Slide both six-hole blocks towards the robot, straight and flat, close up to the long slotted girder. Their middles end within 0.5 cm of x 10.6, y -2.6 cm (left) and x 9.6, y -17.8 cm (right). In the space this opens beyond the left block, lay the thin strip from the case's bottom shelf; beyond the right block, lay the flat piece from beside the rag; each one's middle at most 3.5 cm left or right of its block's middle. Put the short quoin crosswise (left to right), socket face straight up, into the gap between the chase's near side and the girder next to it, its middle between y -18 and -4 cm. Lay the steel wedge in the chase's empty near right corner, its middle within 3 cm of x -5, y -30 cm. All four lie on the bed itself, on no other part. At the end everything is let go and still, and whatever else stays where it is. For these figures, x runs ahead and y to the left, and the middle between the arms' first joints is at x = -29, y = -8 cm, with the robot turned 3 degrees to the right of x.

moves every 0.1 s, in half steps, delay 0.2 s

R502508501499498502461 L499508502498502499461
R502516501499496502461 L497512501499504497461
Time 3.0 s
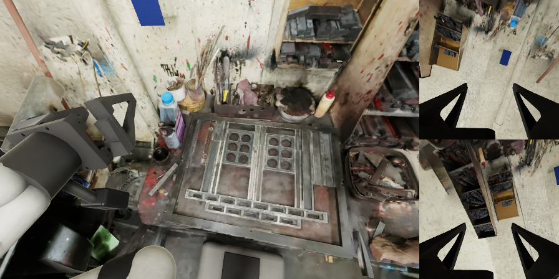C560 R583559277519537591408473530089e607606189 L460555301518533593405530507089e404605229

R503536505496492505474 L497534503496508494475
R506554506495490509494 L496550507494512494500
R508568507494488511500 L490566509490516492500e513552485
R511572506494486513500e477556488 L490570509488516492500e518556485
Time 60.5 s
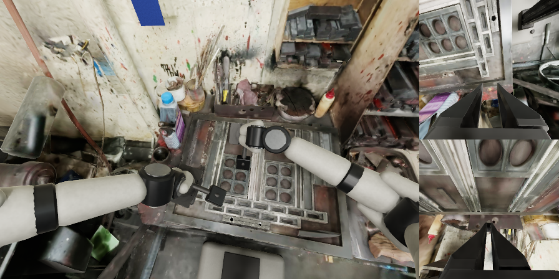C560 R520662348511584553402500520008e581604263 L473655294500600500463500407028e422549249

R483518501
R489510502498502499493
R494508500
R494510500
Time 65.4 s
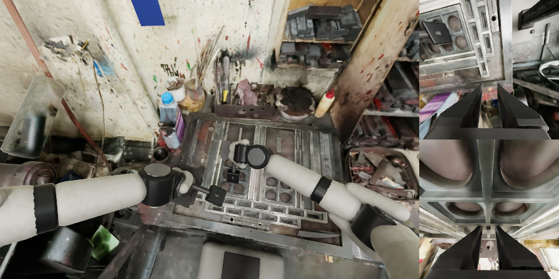C560 R512683344510587548402500521025e574615263 L473655294500600500463500407028e422549249

R500490500
R500482500
R507458498
R515438499498502499500
R533420490494502500500
R544414481489500501500
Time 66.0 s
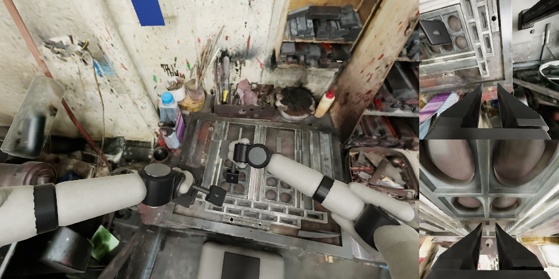C560 R512678342509588547402499521025e576613262 L473655294500600500463500407028e422549249

R563414470485500501500
R573416465483502501500e559448476
R570428467485502499500e553450476
R558438471487500500500
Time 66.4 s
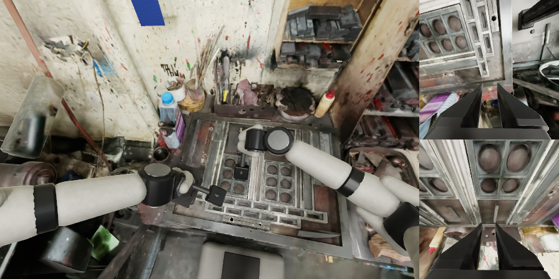C560 R521660336506593536402499521025e585604260 L473655294500600500463500407028e422549249

R541458480492500499500
R530468493496502499500
R515486494e508472496
R507492498e503478499
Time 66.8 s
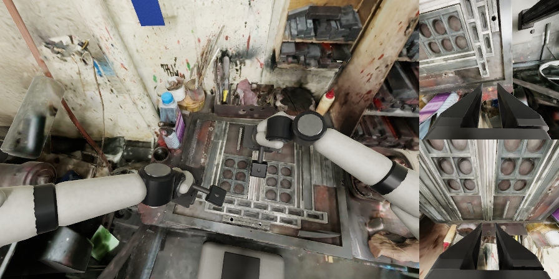C560 R529651331506595530402499522025e592596257 L473655294500600500463500407028e422549249

R503496503
hold
hold
hold
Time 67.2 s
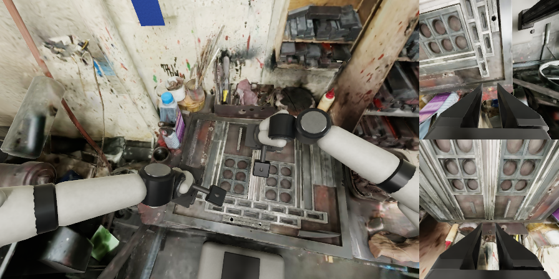C560 R530650331507595530402500521025e593594256 L473655294500600500463500407028e422549249

hold
hold
hold
hold
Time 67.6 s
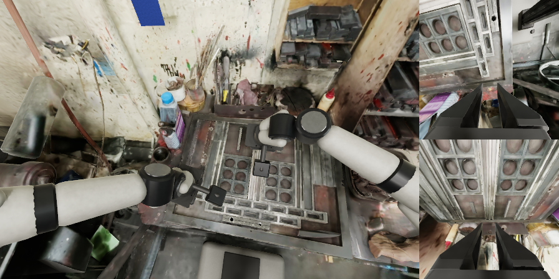C560 R530650331506595530402500521025e593594256 L473655294500600500463500407028e422549249

hold
hold
hold
hold
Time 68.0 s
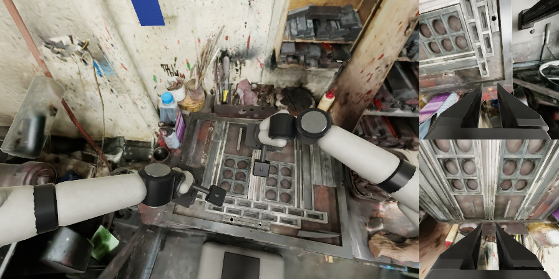C560 R530650331506595530402500521025e593594256 L473655294500600500463500407028e422549249

hold
hold
hold
hold
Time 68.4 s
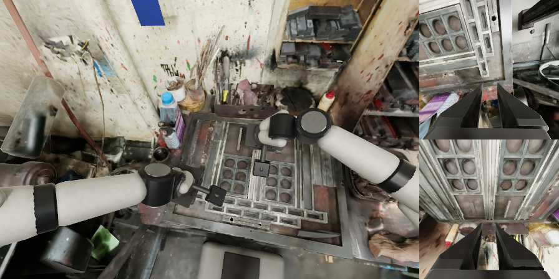C560 R530650331506595530402500521025e593594256 L473655294500600500463500407028e422549249

done
